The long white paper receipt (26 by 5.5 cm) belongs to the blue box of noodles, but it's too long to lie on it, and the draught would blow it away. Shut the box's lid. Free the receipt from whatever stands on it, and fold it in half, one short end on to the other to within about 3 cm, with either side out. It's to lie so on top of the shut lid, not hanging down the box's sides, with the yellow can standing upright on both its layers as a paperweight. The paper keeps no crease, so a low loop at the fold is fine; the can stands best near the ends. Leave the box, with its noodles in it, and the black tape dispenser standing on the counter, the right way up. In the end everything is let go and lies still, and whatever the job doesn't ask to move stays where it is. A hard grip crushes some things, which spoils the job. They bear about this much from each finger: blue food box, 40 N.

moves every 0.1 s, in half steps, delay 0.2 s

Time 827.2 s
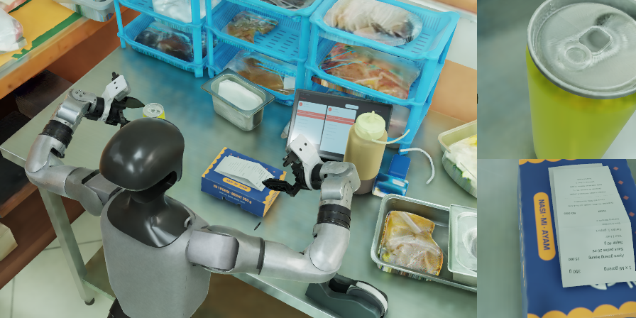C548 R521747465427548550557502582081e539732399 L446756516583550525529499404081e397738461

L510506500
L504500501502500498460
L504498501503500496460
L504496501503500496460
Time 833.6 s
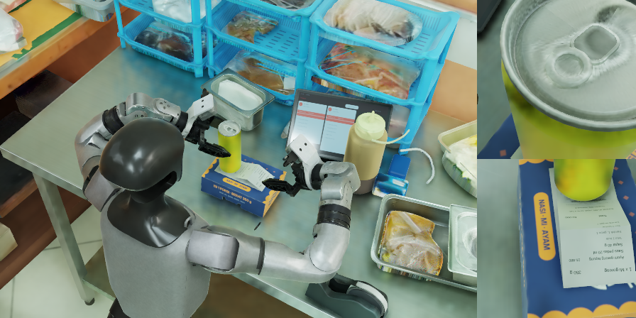C548 R521747465427548550557502582081e539732399 L497748488586551501501499400080e419737480

L472484498
L446468498
L428456495
L427452491
L440460493
L457464493
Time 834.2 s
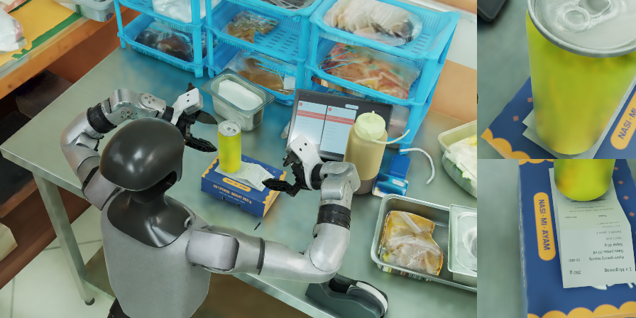C548 R521747465427548550557502582081e539732399 L487743489586551502502499400080e412733477

L479476495
L490488498
L496498499
hold
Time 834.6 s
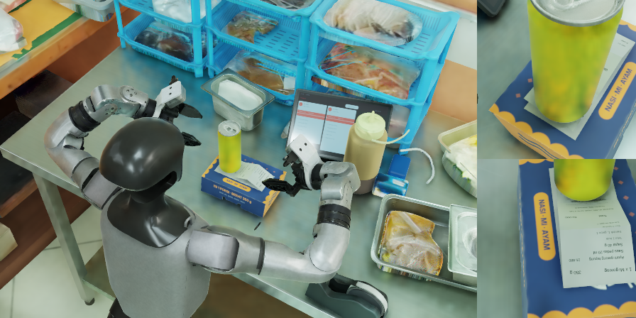C548 R521747465427548550557502582081e539732399 L480738488587550501501500400080e406730473

L498502502
L498502502
L498504502
L498504502
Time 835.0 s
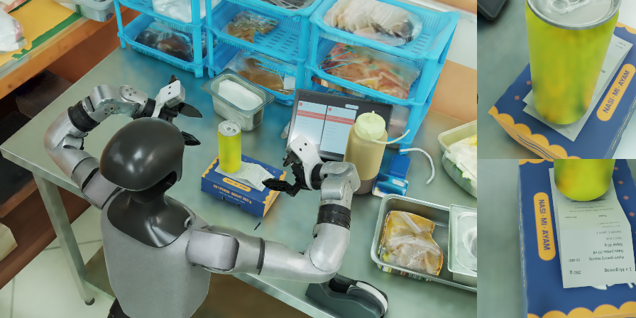C548 R521747465427548550557502582081e539732399 L480738487587550500501500400080e406730472

hold
hold
hold
hold
